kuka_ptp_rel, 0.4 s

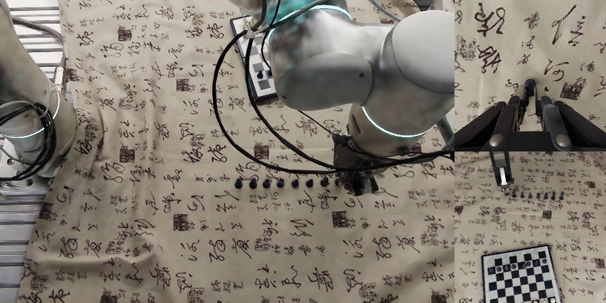R joints -7 -32 8 114 -7 55 -9, 571 -100 43, 0 0 -100, 24 -97 0, 11. Camera 357 -353 836, -1 37 -93, 100 -1 -1

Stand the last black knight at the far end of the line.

PTP_REL {A1 0.17, A2 -0.75, A3 -0.18, A4 0.17, A5 -0.15, A6 0.93, A7 0.15}
GRIP(0.3)
